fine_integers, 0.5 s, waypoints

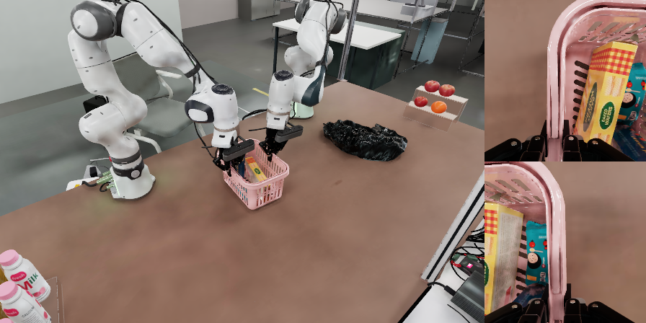R 295 -231 131, 1 8 -100, -15 -99 -8, 17. L 329 -47 134, -1 -8 -100, -12 -99 8, 17. Camera 1045 -793 886, -62 51 -60, 64 77 0
29479,-23116,13128,-30530,2236,-67,1673,32891,-4690,13354,30573,-1847,-69,1653

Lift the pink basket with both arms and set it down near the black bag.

29662,-23042,18269,-30538,2260,-86,8,32856,-4560,18160,30663,-2007,-108,14
